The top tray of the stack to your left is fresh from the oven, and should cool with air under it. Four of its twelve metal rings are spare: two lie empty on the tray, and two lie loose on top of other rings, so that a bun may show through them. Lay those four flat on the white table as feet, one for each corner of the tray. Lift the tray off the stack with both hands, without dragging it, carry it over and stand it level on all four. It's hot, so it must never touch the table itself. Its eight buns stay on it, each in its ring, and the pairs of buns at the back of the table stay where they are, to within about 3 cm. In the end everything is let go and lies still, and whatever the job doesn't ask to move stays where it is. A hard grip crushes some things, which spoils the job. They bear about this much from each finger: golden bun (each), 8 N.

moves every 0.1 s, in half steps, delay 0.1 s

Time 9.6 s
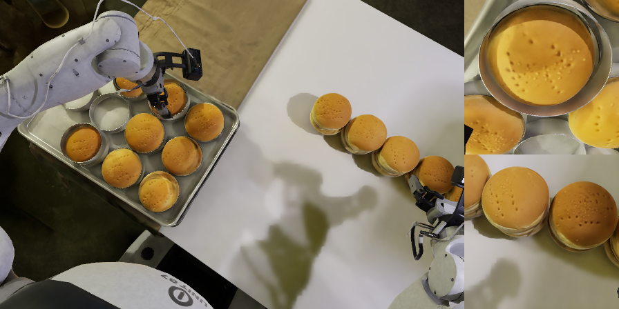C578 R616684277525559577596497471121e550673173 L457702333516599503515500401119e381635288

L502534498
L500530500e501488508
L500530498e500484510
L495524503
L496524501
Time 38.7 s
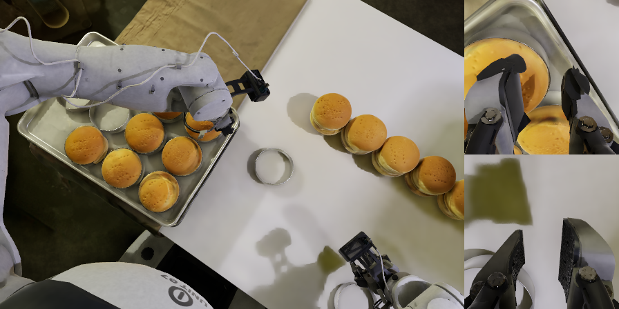C578 R577720233477592531578499562026e581633142 L491696314514599505545499411025e407610303

R472500548 L435502523500510498500
R472500548 L432502527500508498500
R474500548 L432502527503508496500
R474500548 L435502525503508496500e437504479
R474500548 L433502525500508498500e439506477
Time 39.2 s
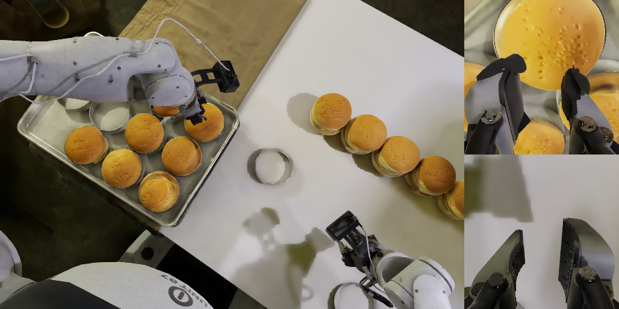C578 R570720246477592531578498562026e579642150 L474696321517598505536499407025e390608299

R472500548 L433504523498508498500
R474500548 L433504525500508498500
R474500546 L435502525502508498500
R474500546 L433504525500508498500
R474500546 L433504525500510498500
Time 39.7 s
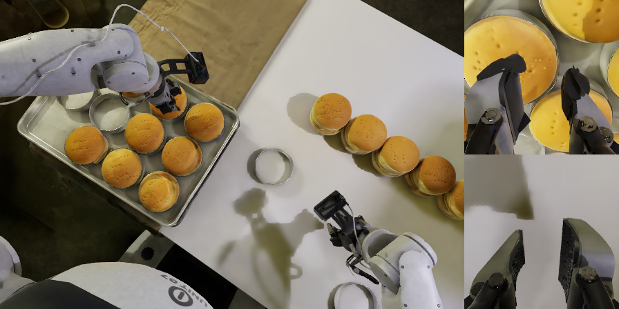C578 R564721256477592531578499562026e577649159 L459697327520598504528498404025e378608294

R474500548 L431504527502508498500
R474500548 L432504527502506498500
R472500546 L431504527500508498500
R474500546 L431504527500508498500
R474500546 L430504529500506498500
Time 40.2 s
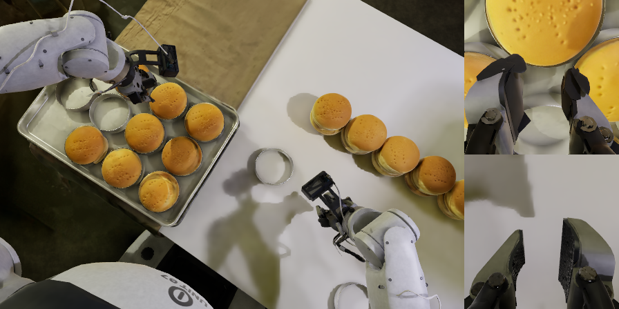C578 R557721267477592531578499562026e574654169 L443697333523597503519498402025e369606288

R474500546 L431506527500506498500
R474502546 L430506529502508498500
R474502546 L431504527502508498500
R474500546 L431504527500506498500
R474500546 L431504527500506500500
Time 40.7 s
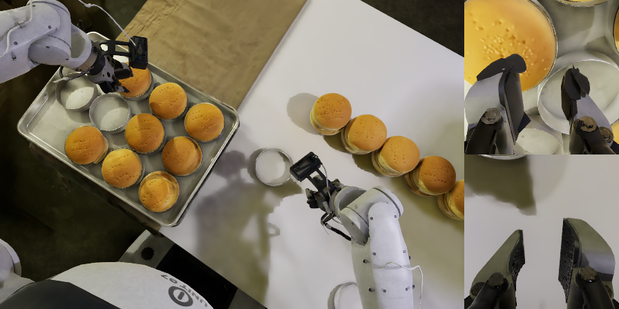C578 R551721278477592531578499562026e570657180 L427697340526597502511499401025e364605283

R474500546 L429504526500508500500
R474500544 L431504527500508498500
R474500546 L429506526500506498500
R474502546 L429506526500506498500
R472502546 L429504526500506498500
